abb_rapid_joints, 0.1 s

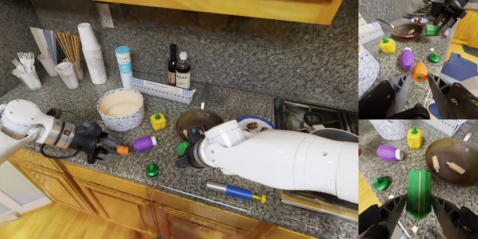R joints 37 -67 -40 -106 140 25 -21, 483 35 64, 40 33 -85, 61 -79 -2, 46. L joints -28 -8 37 -87 -57 11 -63, 452 285 72, 28 -69 -67, -92 -40 2, 33. Camera 87 -15 668, 68 15 -72, 21 -98 0
T_ROB_R: MoveAbsJ [36.9,-67.4,-39.6,-105.8,140.4,25.4,-21.4], vmax, fine, tool0;
T_ROB_R: g_MoveTo 45.8;
T_ROB_L: MoveAbsJ [-28.2,-8.0,37.2,-86.7,-57.2,11.3,-63.0], vmax, fine, tool0;
T_ROB_L: g_MoveTo 32.7;

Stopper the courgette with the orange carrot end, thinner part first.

T_ROB_R: MoveAbsJ [36.3,-60.7,-42.0,-108.4,126.3,23.3,-11.0], vmax, fine, tool0;
T_ROB_R: g_MoveTo 0.0;
T_ROB_L: MoveAbsJ [-30.4,-12.0,35.9,-89.2,-57.1,17.4,-63.0], vmax, fine, tool0;
T_ROB_L: g_MoveTo 0.0;
